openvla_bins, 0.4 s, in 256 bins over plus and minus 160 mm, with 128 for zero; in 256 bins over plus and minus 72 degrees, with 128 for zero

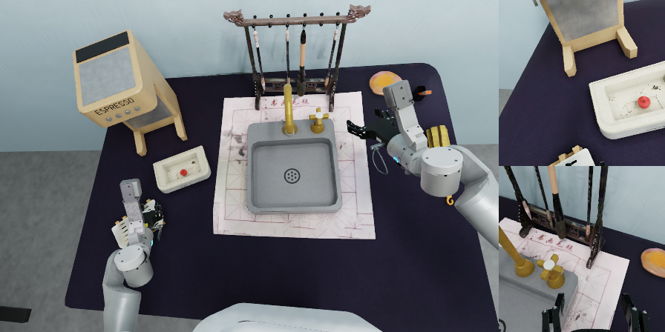R 301 -124 717, -19 -53 83, 93 -37 -3, 72. L -312 129 857, -19 -38 90, 98 -17 14, 35. Camera 860, -16 -34 -93

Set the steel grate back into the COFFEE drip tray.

128 128 128 128 128 128 255 108 154 127 124 134 102 127
